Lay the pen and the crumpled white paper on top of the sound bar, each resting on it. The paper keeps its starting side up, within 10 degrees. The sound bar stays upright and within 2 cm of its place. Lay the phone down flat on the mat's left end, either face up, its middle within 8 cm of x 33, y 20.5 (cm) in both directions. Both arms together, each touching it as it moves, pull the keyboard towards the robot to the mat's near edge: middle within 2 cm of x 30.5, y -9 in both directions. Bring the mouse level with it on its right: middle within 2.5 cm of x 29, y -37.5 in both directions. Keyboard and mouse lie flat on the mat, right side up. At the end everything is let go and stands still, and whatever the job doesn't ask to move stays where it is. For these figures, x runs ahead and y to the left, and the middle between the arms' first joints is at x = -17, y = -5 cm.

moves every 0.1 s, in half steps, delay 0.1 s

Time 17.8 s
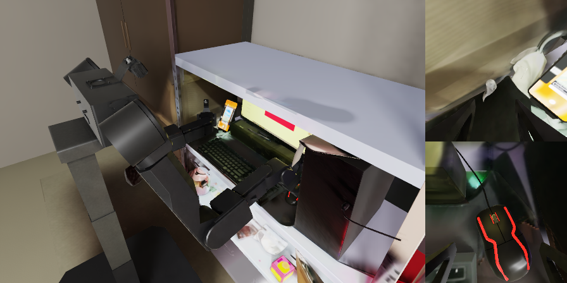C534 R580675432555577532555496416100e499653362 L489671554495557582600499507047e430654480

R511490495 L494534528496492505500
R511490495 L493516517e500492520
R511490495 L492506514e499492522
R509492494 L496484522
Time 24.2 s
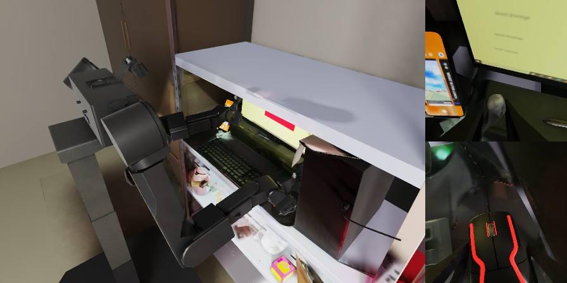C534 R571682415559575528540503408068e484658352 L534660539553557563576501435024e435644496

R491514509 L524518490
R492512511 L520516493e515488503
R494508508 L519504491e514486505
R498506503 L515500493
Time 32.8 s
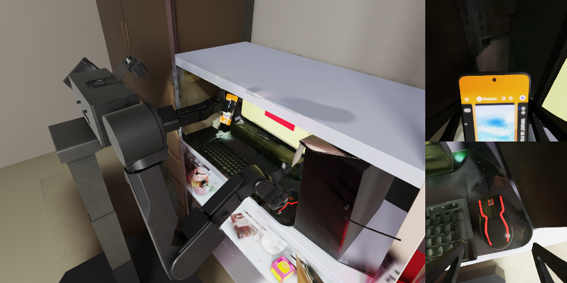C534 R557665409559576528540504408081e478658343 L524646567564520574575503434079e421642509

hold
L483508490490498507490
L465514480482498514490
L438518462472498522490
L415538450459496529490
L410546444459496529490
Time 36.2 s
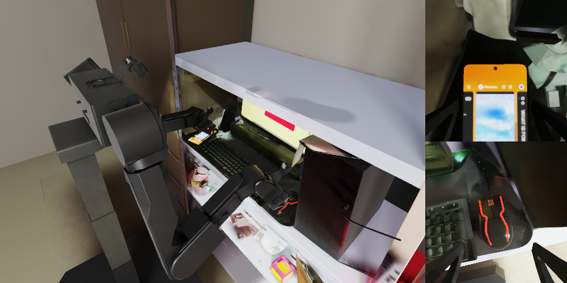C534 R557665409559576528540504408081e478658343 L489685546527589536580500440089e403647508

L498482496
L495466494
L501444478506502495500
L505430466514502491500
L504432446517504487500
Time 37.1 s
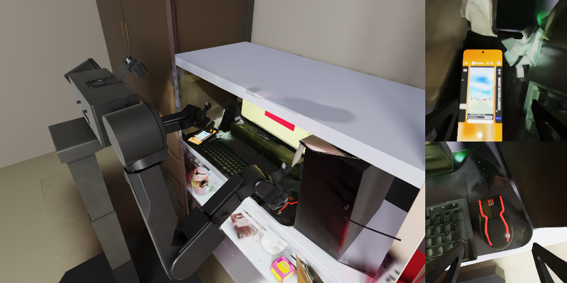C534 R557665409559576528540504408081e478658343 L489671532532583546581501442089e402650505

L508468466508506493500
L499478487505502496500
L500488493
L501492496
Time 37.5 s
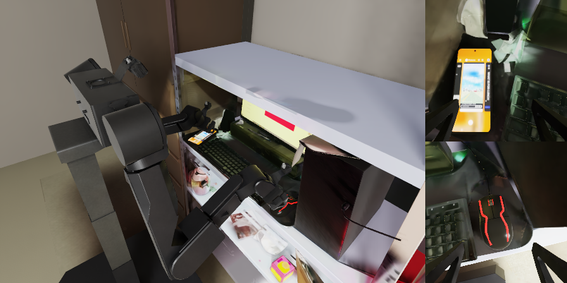C534 R557665409559576528540504408081e478658343 L490667527535580549580501440089e403650505

L501492496
L500492497
L501492496
L500494497
L500496500
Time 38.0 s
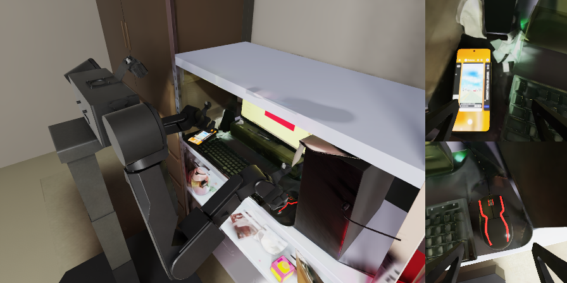C534 R557665409559576528540504408081e478658343 L490667527536580549580500440089e403650504

hold
hold
hold
hold
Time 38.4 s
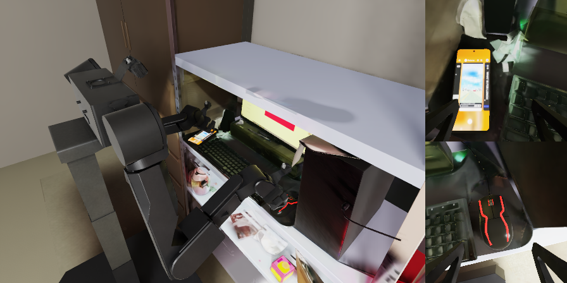C534 R557665409559576528540504408081e478658343 L490666526536579549580500440089e402650504

hold
hold
hold
hold
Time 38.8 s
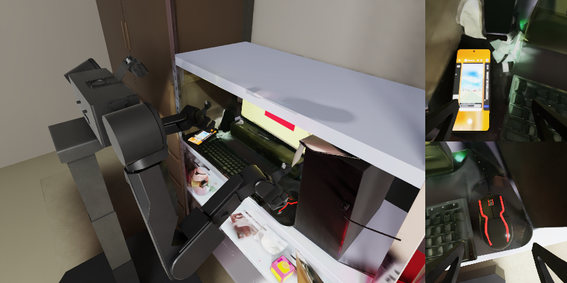C534 R557665409559576528540504408081e478658343 L490666526536579549580500440089e402650504

hold
hold
hold
hold
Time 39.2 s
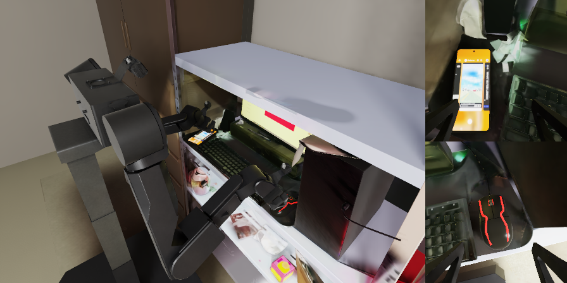C534 R557665409559576528540504408081e478658343 L490666526536579549580500440089e402650504

done
